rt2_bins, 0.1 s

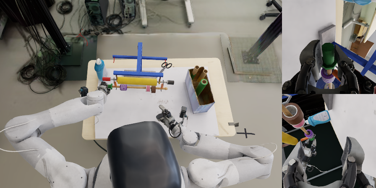R 372 -128 120, 80 52 -28, -34 2 -94, 74. L 507 187 176, 71 -5 -70, 70 -4 71, 22. Camera 8 -3 1213, 40 -1 -92, -2 -100 1

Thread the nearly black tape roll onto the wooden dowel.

0 128 128 128 128 128 128 106 128 128 124 128 128 128 255
